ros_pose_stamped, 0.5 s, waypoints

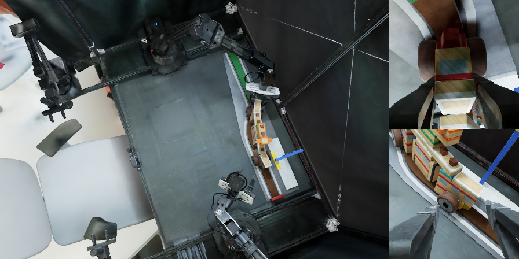R 121 -236 176, 80 45 -41, 58 -76 29, 46. L 305 32 69, -25 -43 -87, 87 -50 0, 31. Camera -107 -197 1349, 8 18 -98, 93 -37 1
right_pose: {position: {x: 0.1207, y: -0.2363, z: 0.1760}, orientation: {x: -0.767, y: -0.340, z: -0.542, w: 0.052}}
right_gripper: {position: 0.0463}
left_pose: {position: {x: 0.3052, y: 0.0316, z: 0.0691}, orientation: {x: 0.836, y: 0.484, z: -0.224, w: 0.128}}
left_gripper: {position: 0.0311}

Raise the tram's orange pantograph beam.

right_pose: {position: {x: 0.1206, y: -0.2363, z: 0.1760}, orientation: {x: -0.767, y: -0.340, z: -0.542, w: 0.052}}
right_gripper: {position: 0.0471}
left_pose: {position: {x: 0.2817, y: -0.0045, z: 0.0690}, orientation: {x: 0.860, y: 0.439, z: -0.230, w: 0.118}}
left_gripper: {position: 0.0000}
